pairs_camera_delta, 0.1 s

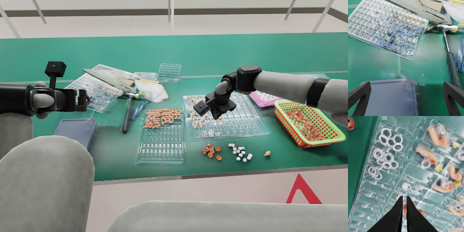R 169 4 690, 0 69 73, -51 -63 59, 5. L -337 -55 584, 0 -9 100, 100 3 0, 89. Base. Camera 556, 1 -68 -73

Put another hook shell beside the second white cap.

R: position x=+7 y=+7 z=+7 rotation rx=-0.2 ry=+0.2 rz=+0.1 grip=-2 | L: rotation rx=+0.0 ry=+0.1 rz=+0.0 grip=-1 | base forward=+0 left=+0 turn_left=+0.0
